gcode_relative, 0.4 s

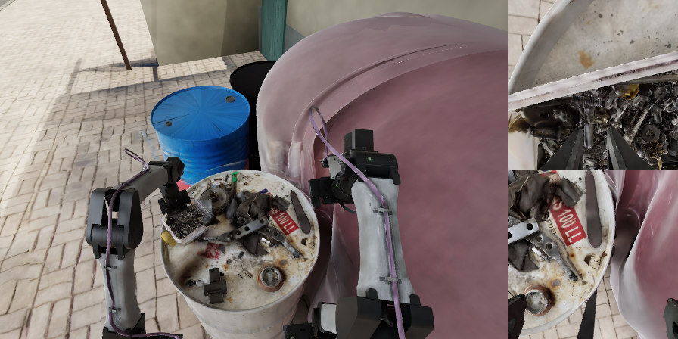R 272 -289 298, 44 3 -90, 2 -100 -2, 90. L 414 192 57, 2 0 -100, 42 -91 1, 16. Camera -128 -63 834, 70 -4 -72, -7 -100 -2

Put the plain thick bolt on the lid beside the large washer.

T2 G91 G1 X0.2 Y0.4 Z-1.4 A0.0 B0.1 C0.0 S15.0
